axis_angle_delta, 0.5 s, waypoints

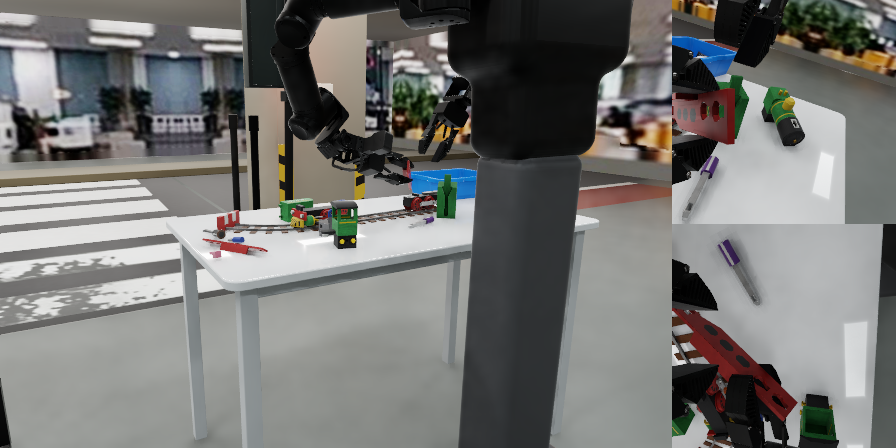R 392 -74 207, 2 51 -86, 10 85 51, 46. L 376 11 166, 2 -94 -35, -32 33 -89, 34. Camera -729 828 344, 86 -46 -23, -47 -88 0

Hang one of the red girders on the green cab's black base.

right position: 2.9 0.7 0.1; rotation: 0.05 0.90 -0.44 22.8; gripper: 4.6
left position: -0.5 0.8 0.1; rotation: -0.08 -0.97 -0.24 18.0; gripper: 0.0
